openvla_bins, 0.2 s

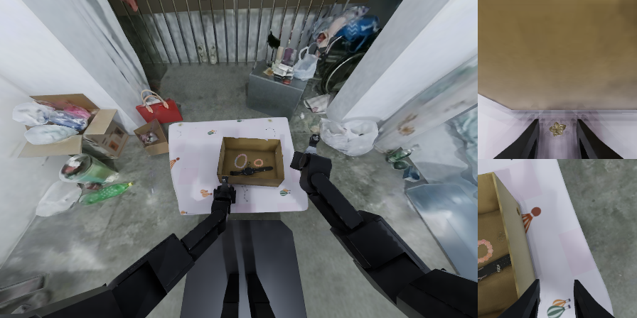R 263 13 576, 16 -2 99, 95 28 -15, 29. L -60 145 695, 6 -31 95, 100 7 -4, 32. Base. Camera 688, 0 -50 -87

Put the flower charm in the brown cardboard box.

128 128 128 128 128 128 77 129 127 129 130 128 128 0 128 128 128
